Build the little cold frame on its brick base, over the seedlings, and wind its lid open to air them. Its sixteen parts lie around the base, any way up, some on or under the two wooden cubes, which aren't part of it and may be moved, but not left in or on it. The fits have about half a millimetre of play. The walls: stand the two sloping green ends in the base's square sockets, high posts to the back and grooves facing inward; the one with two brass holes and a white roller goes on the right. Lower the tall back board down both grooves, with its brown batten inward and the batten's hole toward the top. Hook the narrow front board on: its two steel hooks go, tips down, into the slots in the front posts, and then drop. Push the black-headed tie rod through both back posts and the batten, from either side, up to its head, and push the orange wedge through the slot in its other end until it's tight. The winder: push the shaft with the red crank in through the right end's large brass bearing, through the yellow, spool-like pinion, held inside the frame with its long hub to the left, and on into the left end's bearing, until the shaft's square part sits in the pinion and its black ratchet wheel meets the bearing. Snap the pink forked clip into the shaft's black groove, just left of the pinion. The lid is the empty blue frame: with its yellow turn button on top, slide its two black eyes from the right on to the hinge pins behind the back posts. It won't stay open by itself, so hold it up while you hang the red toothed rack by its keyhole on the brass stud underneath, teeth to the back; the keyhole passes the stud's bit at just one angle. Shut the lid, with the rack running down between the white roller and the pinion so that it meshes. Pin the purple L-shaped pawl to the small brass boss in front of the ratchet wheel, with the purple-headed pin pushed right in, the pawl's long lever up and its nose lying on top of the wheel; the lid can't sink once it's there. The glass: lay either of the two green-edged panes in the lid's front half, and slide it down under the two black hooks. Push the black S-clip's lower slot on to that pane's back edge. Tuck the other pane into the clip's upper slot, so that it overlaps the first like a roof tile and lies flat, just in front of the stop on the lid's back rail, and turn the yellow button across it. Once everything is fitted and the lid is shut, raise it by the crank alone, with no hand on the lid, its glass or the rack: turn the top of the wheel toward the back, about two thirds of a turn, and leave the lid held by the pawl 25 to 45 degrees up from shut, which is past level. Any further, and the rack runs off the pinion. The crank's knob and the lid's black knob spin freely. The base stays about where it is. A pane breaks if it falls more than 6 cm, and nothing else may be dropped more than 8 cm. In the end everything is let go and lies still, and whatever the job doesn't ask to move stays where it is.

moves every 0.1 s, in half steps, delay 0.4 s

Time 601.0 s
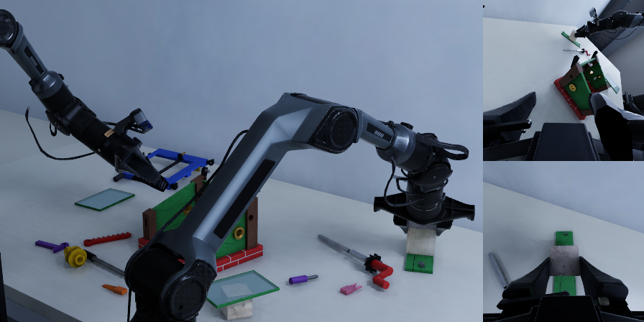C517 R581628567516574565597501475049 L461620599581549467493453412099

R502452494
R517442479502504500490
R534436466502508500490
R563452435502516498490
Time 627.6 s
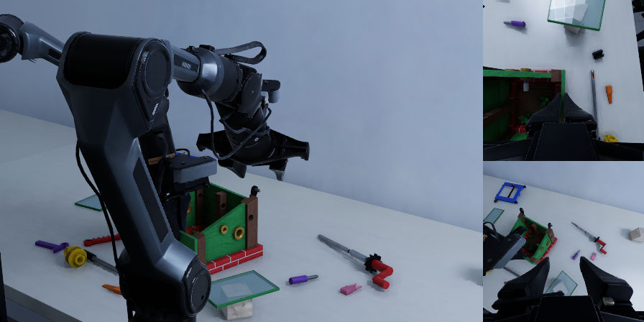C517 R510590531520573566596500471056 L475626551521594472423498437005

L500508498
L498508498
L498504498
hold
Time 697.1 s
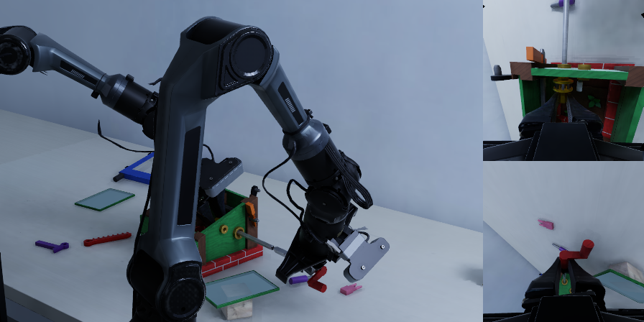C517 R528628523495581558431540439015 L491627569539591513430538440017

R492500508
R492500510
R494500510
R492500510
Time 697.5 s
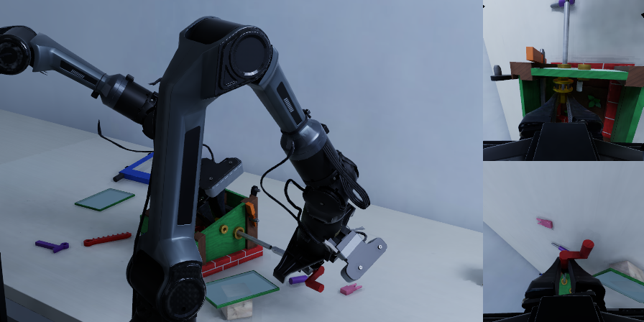C517 R527628524495581558431539439015 L491627569539591513430538440017

R492500508
R492500508
R494500504
R496500502
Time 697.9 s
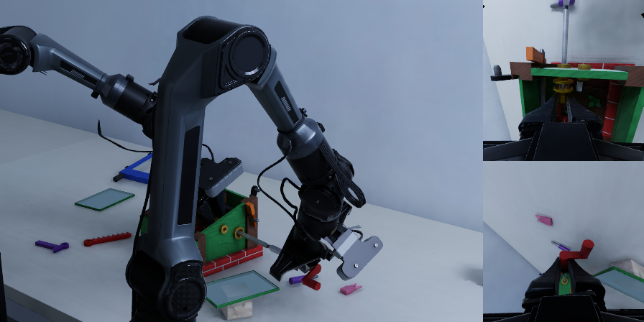C517 R526628525495581558431539439015 L491627569539591513430538440017

hold
hold
R492500508 L500500500500500500514
R485500515 L500500500500500500509
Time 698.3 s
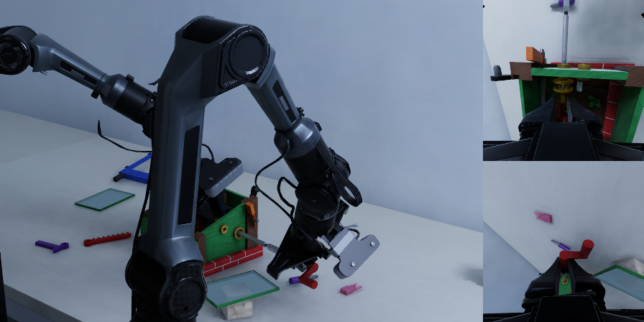C517 R525628526495581558431539439015 L491627569539591513430538440017

R479500523 L500500498500500500507
R477498527
R477498527 L500500494
R475498527502500502490 L502502492
R475500527 L504502490
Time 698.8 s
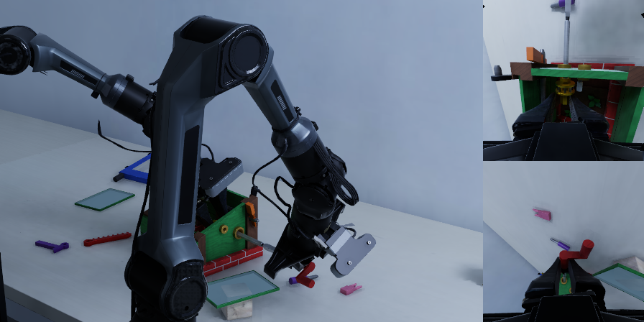C517 R523628528495581558432540439015 L491627569539591513430538440026

R475500527 L504502490
R477500529 L502502494
R477500527 L498504498
R477502529 L496504500
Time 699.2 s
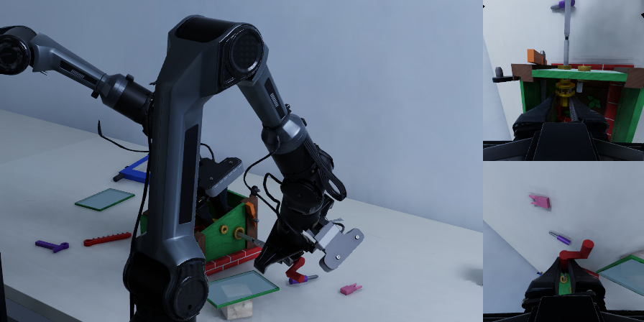C517 R519628532495581558432540439015 L492627568539591513430539440026

R477502529 L496504502
R479500529 L496504502
R479500529 L496504502
R485502521 L496504502
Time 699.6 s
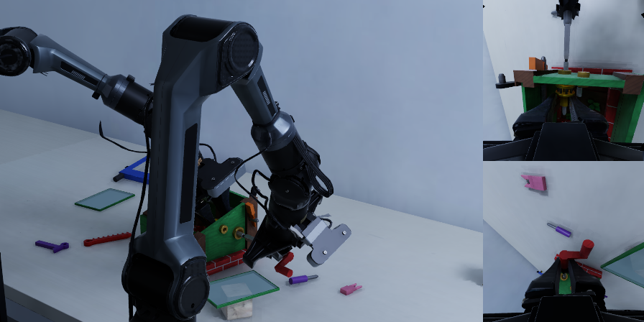C517 R515628536495581558431540439015 L493626567540591513430539441026

R491502516
R495500512
R496500510
R496500510
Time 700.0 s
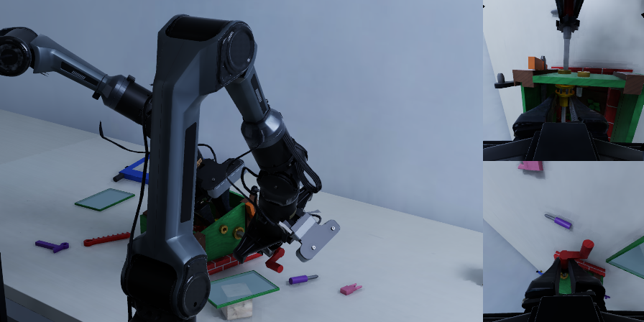C517 R512628539496581558431540440015 L492627567540591513430539440026

R498500508
R498500506
R498500504
hold
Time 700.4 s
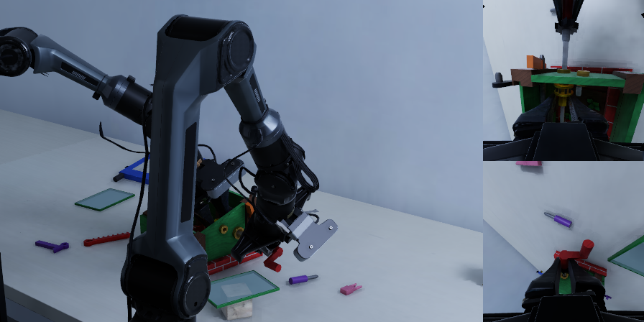C517 R511628540496581558431540440015 L492627567539591513430539440026

hold
hold
hold
hold
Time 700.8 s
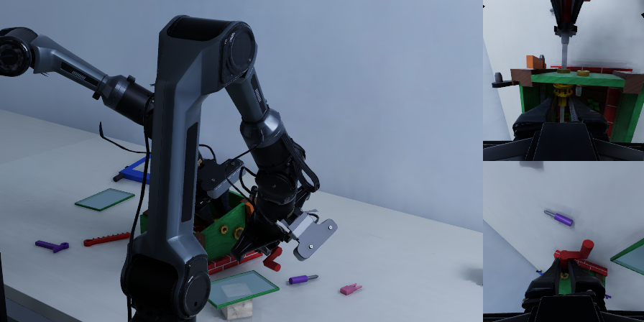C517 R511628541495581558431540439015 L492627567539591513430539440026

hold
L500500500498500502474
L500500500498500502474
L500500500500502500483
L500500498500502500483
L500500498500500500483
